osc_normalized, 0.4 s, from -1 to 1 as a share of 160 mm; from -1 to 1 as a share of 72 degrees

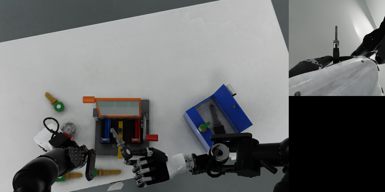R 268 34 327, 50 56 66, -26 82 -51, 11, tips -19 120 199, -21 159 219, -32 110 174, -53 115 167, -72 125 156. L 403 251 25, -2 -25 -97, 79 59 -17, 60, tips 29 102 189, 31 195 198, 39 126 148, 60 131 142, 81 134 135. Camera 170 16 1276, 25 -6 -97, -24 -97 0

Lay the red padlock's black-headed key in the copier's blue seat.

[0.000, 0.000, 0.000, 0.000, 0.000, 0.000, 1.00, 0.000, 0.000, 0.000, 0.000, 0.000, 0.000, 0.000, 0.000, 0.000, 0.000, 0.000, 0.000, 0.000, 0.000, 0.000, -0.002, -0.002, 0.000, 0.000, 0.000, 0.000, -0.94, -0.002, -0.016, -0.002, -0.010, 0.048, -0.018, 0.000, 0.000, 0.000, 0.000, 0.000, 0.000, 0.000, 0.000, 0.000]
